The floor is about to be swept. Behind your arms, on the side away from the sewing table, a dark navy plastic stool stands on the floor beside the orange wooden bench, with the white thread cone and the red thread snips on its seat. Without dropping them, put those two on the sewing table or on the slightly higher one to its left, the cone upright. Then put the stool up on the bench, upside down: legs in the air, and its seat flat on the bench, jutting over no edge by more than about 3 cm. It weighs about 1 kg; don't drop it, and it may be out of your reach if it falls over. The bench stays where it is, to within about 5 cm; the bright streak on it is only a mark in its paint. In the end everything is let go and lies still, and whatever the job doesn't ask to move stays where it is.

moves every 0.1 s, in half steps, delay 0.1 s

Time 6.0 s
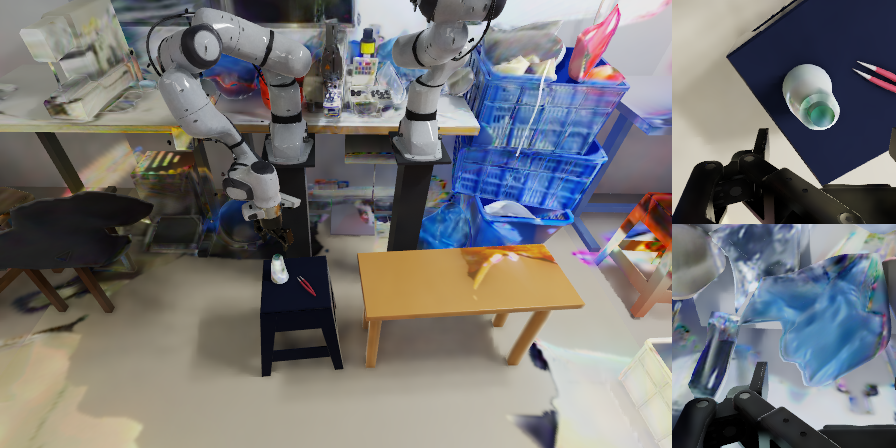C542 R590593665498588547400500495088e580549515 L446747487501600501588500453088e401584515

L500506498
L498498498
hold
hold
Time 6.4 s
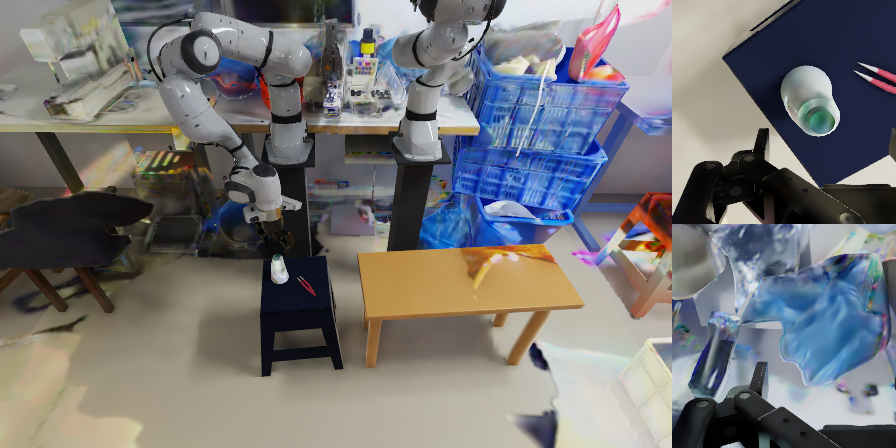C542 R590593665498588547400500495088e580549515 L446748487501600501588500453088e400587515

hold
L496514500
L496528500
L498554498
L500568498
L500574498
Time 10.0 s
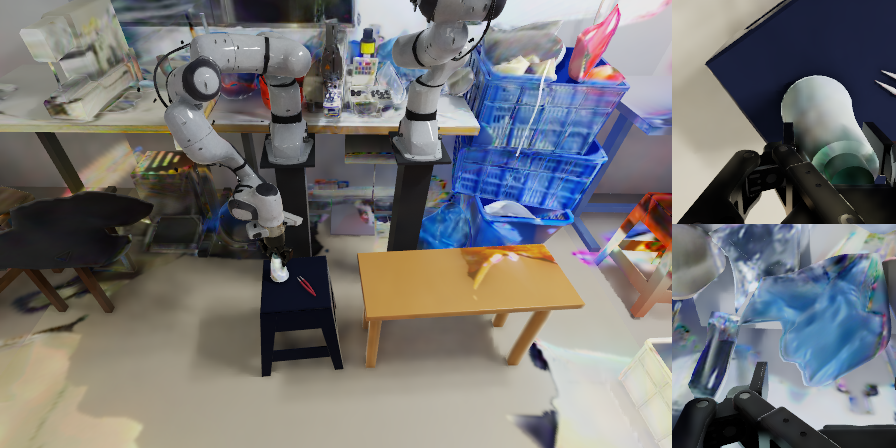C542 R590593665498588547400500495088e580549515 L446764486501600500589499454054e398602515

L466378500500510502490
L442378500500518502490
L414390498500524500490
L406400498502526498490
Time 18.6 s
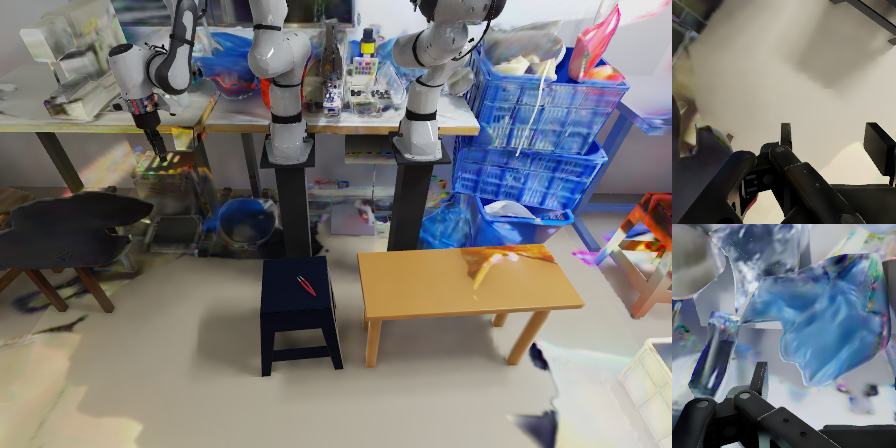C542 R590593665498588547400500495088e580549515 L358673514501600501566500425057e420529572

L582562411498462500500
L587566414498462500500
L587568418500462500500
L591570424500460502500
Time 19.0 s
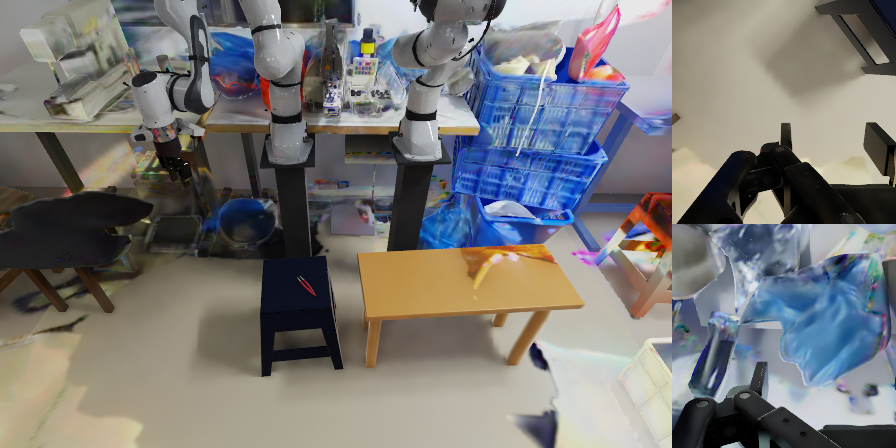C542 R590593665498588547400500495088e580549515 L378686497501600500586500448057e410536565

L593570426500460500500
L594572436498460500500
L598574440498460500500
L603576445498460502493
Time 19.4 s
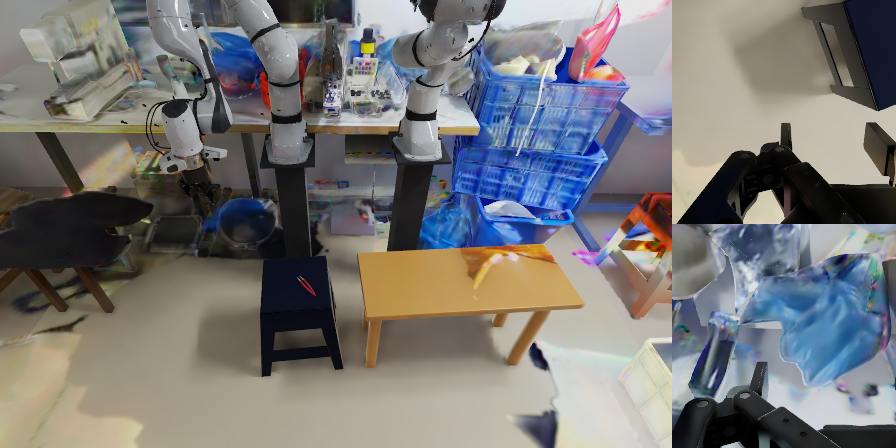C542 R590593665498588547400500495088e580549515 L399701483501600500597499478057e402546551

L605576449500460502493
L605578455500460502495
L606578461500460500500
L608580469498460500500
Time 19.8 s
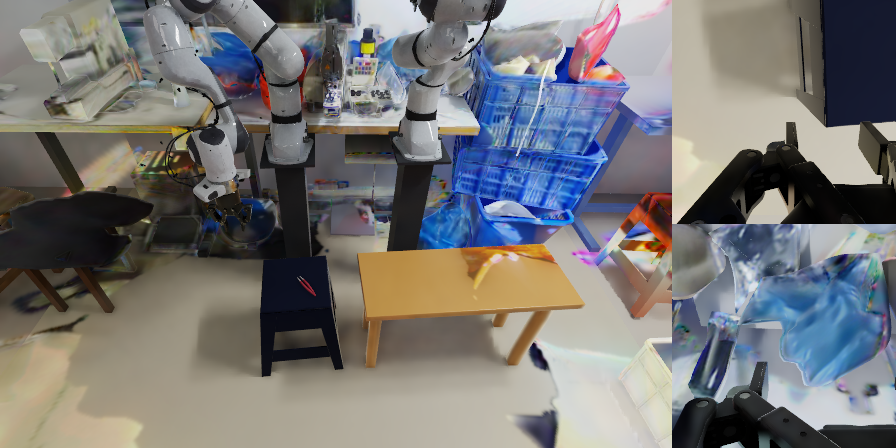C542 R590593665498588547400500495088e580549515 L420714475500600501600500505050e400557535

L608580469498460500500
L610580471500460502500
L610580469500462502500
L610582471500462502500
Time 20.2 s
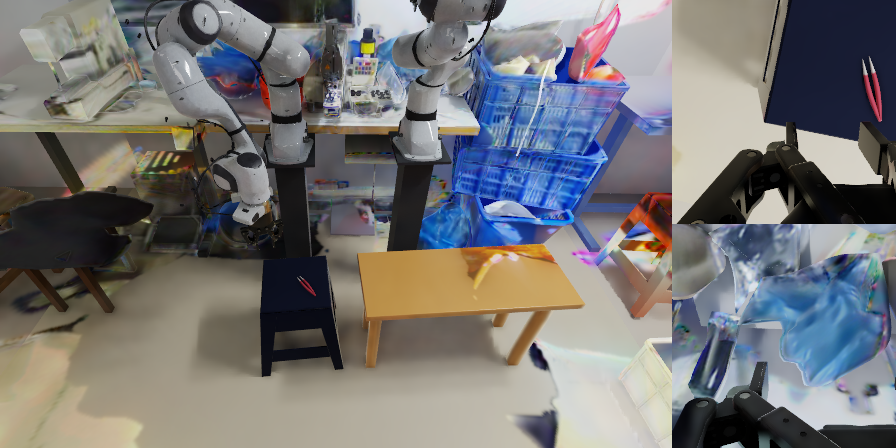C542 R590593665498588547400500495088e580549515 L447733469500600501592499539050e404575517

L608584473498462500500
L594600494500470500500
L579612509500480500500
L552616527500490500500
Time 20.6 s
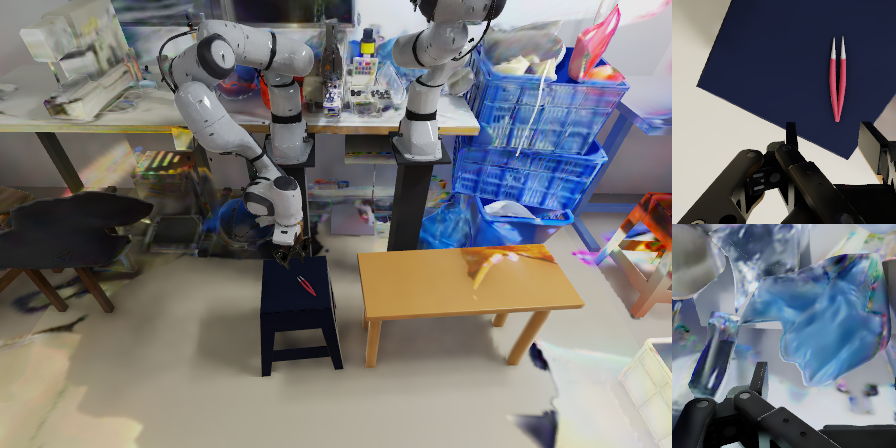C542 R590593665498588547400500495088e580549515 L468752469500600501581499559050e412594505

L534610532
L518582527
L515560519
L506526502
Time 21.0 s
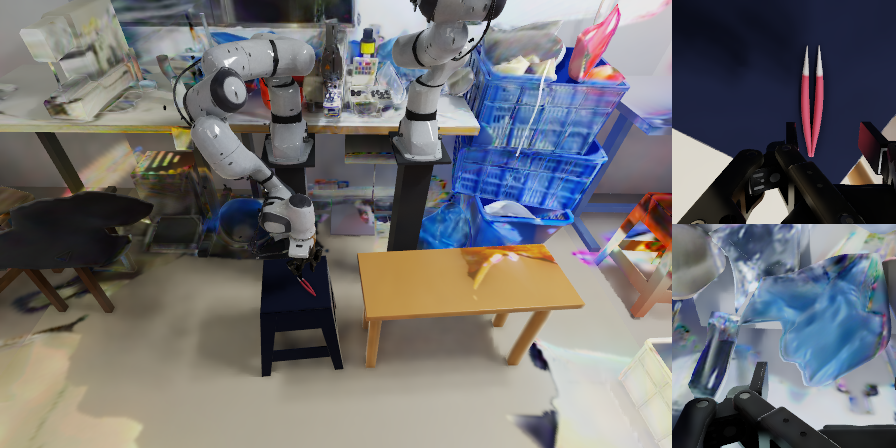C542 R590593665498588547400500495088e580549515 L474770475500600501580499560050e416611502

L502508500
hold
hold
hold
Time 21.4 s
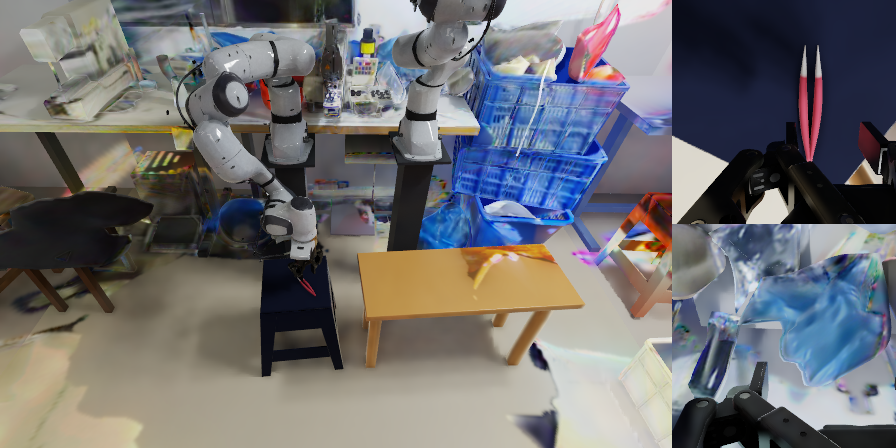C542 R590593665498588547400500495088e580549515 L474771475500600501580499560050e417614502

hold
L496518496
L494536494
L494554494500498500500
L498558498
L498546496e526536496
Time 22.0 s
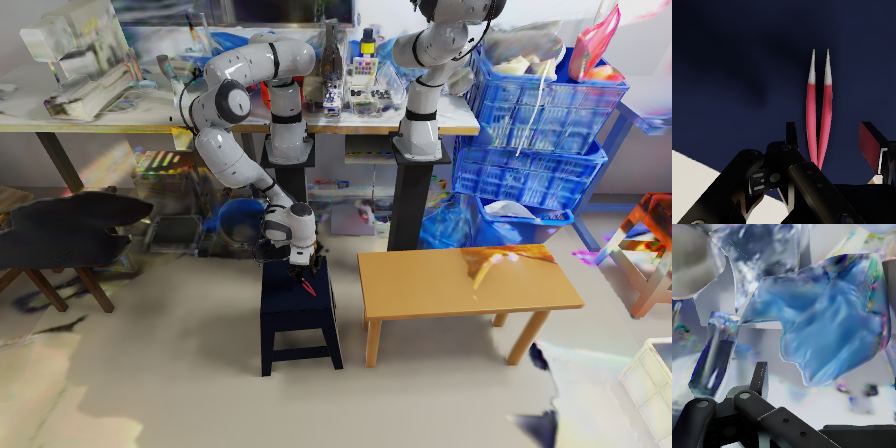C542 R590593665498588547400500495088e580549515 L472779474499600501580500560050e418619502

L502536496e528526492
L504524496
L504518498
L498510502
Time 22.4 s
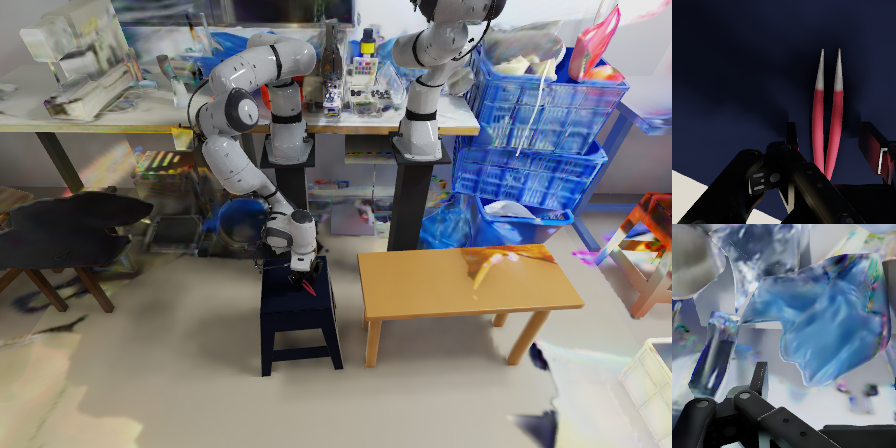C542 R590593665498588547400500495088e580549515 L473785474499600500580500561050e422624501

L498506500
hold
hold
hold
L502502500500500498460
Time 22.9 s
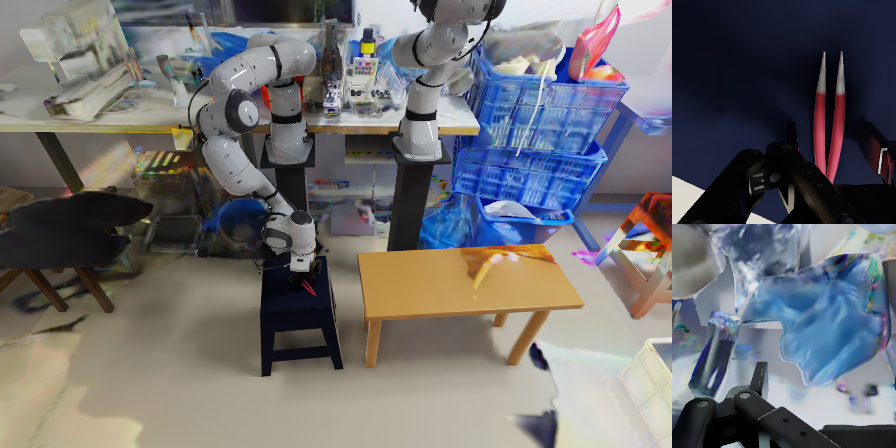C542 R590593665498588547400500495088e580549515 L472785474500600501580500560050e422625502

L502502500500498498460
L500500500500500500460
L500500502500500500463
L502498506500500500472
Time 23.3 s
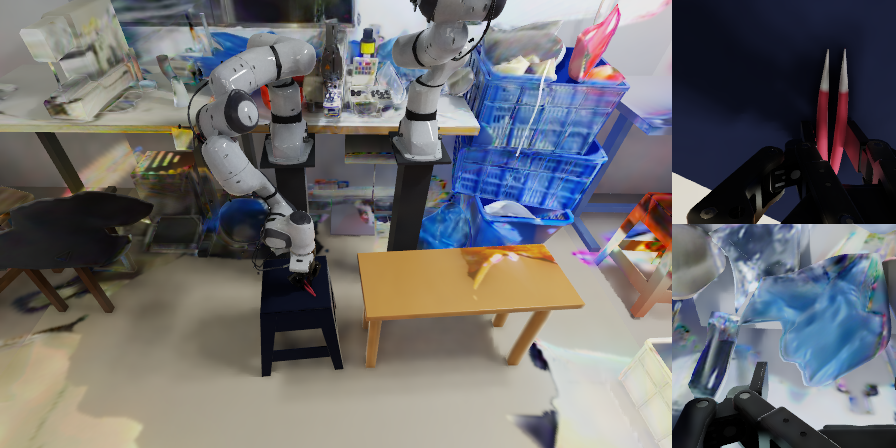C542 R590593665498588547400500495088e580549515 L472785473500600500579500561019e421625502

L502500504500500500481
L500500502500500500483
L498500500500500500483
L498500502500500500484
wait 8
L500478494
L497456490
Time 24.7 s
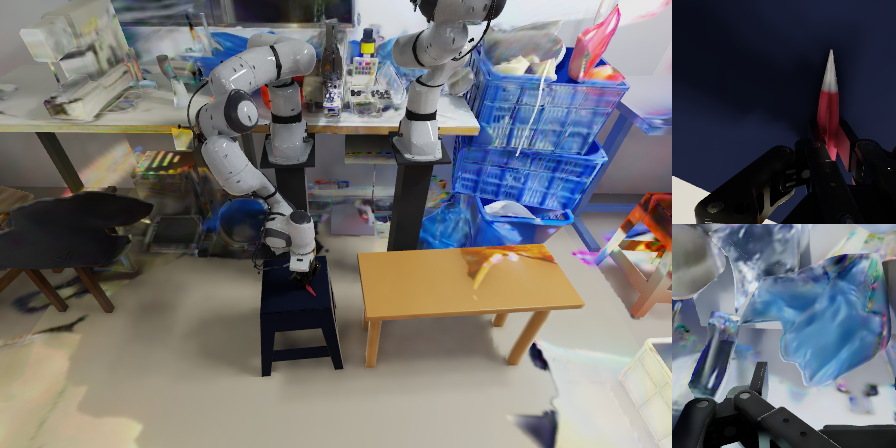C542 R590593665498588547400500495088e580549515 L472784474500600500579499561017e420621502

L495416478
L494392474
L480374477500504502490
L465368482502508502490
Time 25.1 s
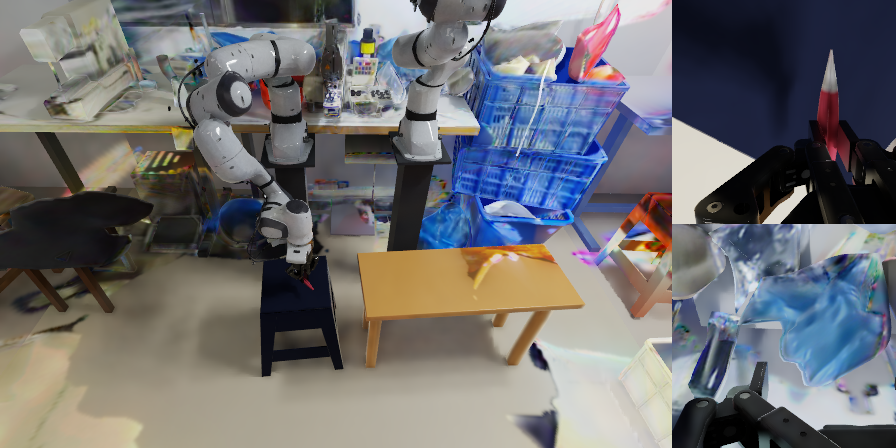C542 R590593665498588547400500495088e580549515 L470764469500600500580500560017e417606502

L432380496502518500490
L410396508502524498490
L393418521500528498490
L389428525500532498490
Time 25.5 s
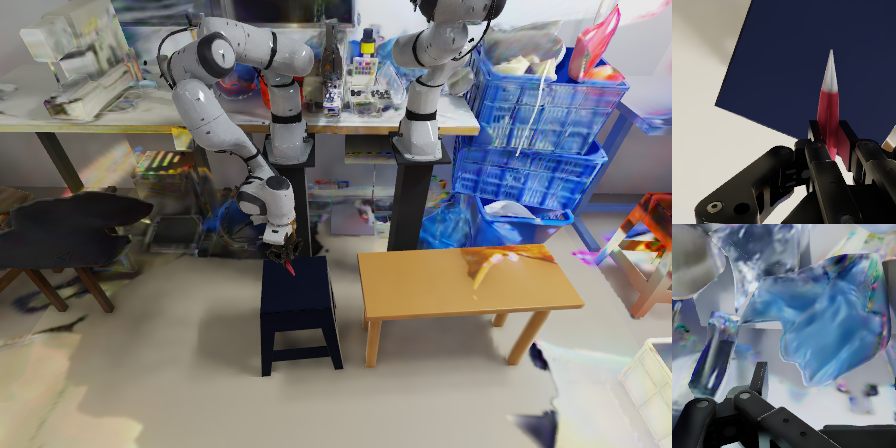C542 R590593665498588547400500495088e580549515 L452743469500600500589500545017e408584510

L387432521500532498490
L389430521500532498490
L387430523500532500490
L389430525500532500490e473434582
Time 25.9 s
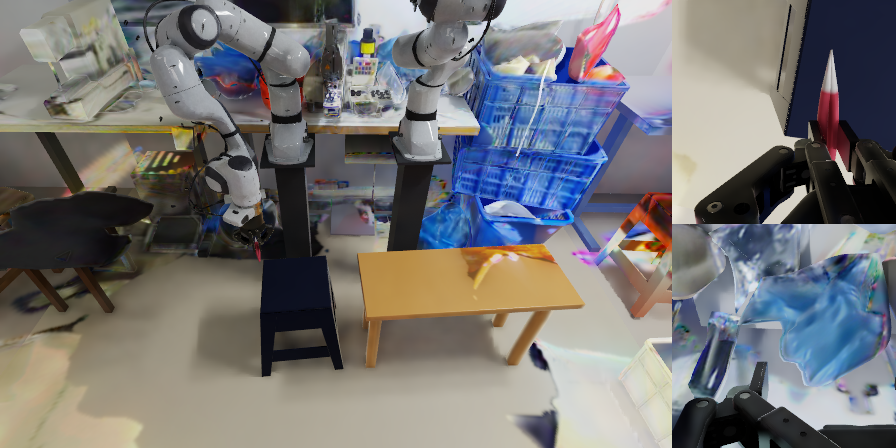C542 R590593665498588547400500495088e580549515 L426729474499600500598501520017e399569525

L392430529500532498490e477438586
L392430533500532498490
L392430541500532498490
L397428543500532498490
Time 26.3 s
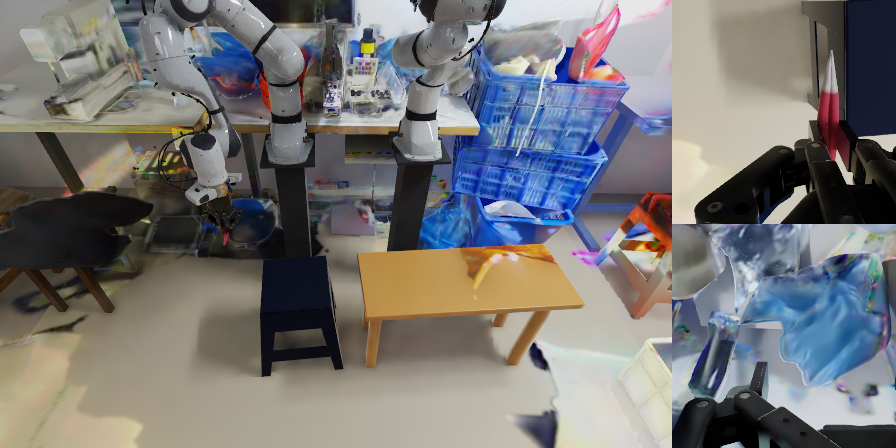C542 R590593665498588547400500495088e580549515 L402715482499600500600501495017e396556542

L401430550500532498490
L402432558500534498490
L406432564500532500490
L408432566500532498490
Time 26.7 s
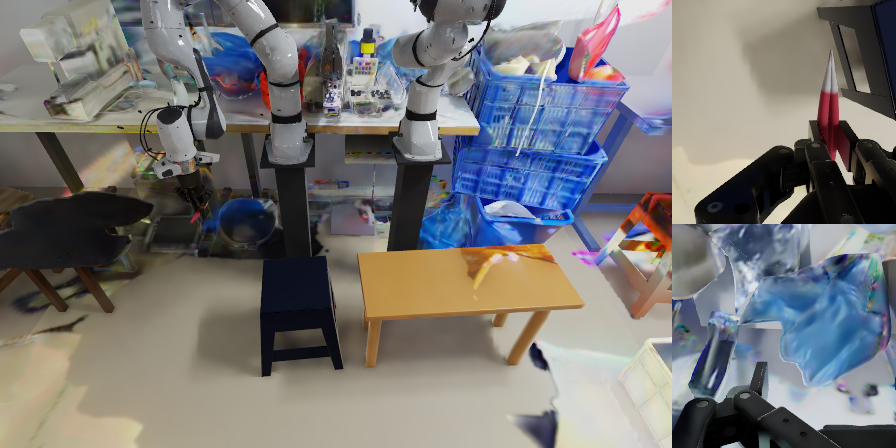C542 R590593665498588547400500495088e580549515 L380701494500600500595500469017e400545558

L410434572500532498490
L413436578500532498490
L419438583500530500490
L423436585500530500490
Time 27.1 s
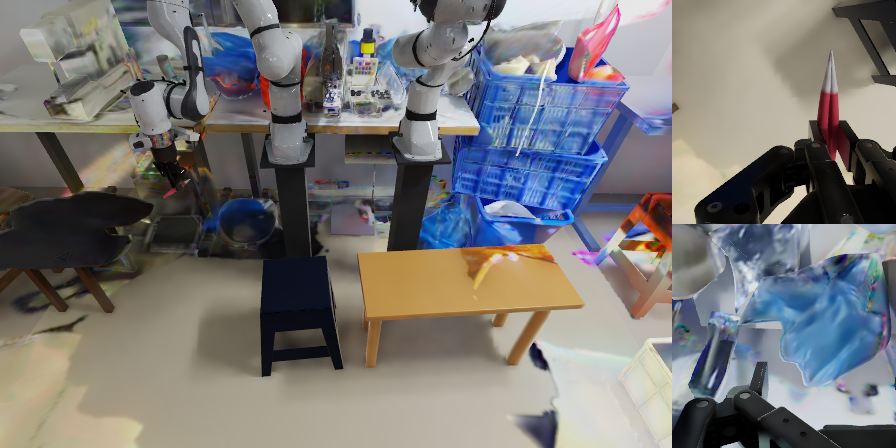C542 R590593665498588547400500495088e580549515 L360688511499600500584500446017e407537571

L423438587500530498490
L424438589500530498490
L421440587500530498490
L423440587500530498490
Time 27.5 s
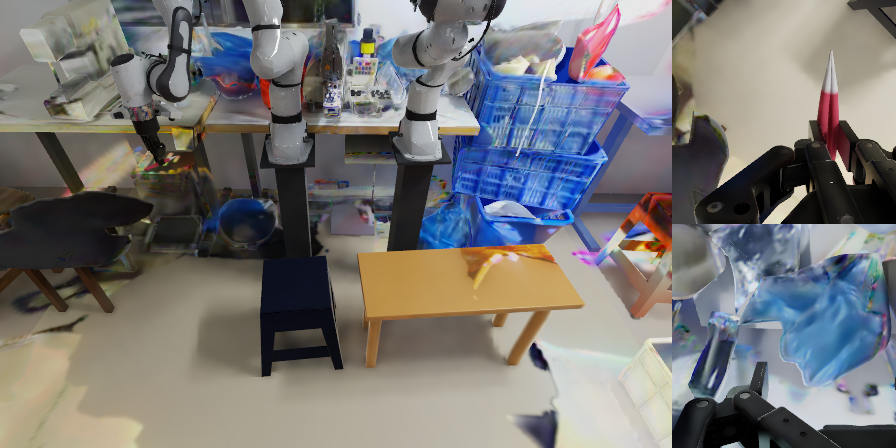C542 R590593665498588547400500495088e580549515 L343676531500600500568501427017e415532578

L426444591500530498490
L426446597500530500490
L432456603498532500490
L437464606498532498490
